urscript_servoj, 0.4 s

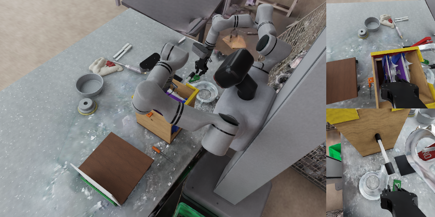R joints 29 59 -117 -95 -91 -74 138, 304 -284 111, 7 22 -97, 94 -34 -1, 23. L joints -89 -64 133 99 83 86 -252, 332 83 260, 22 -7 -97, -18 -98 2, 25. Camera -27 595 1090, 31 -46 -83, -83 -56 0
servoj([0.5000, 1.0235, -2.0454, -1.6648, -1.5889, -1.2932, 2.4045]) # right
rq_move(164) # right
servoj([-1.5618, -1.1144, 2.3230, 1.7326, 1.4533, 1.4993, -4.3902]) # left
rq_move(155) # left

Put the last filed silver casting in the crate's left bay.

servoj([0.3468, 1.1101, -2.0755, -1.7356, -1.7803, -1.1481, 2.6606]) # right
rq_move(163) # right
servoj([-1.4517, -1.0077, 2.1899, 1.6215, 1.3574, 1.4804, -3.9071]) # left
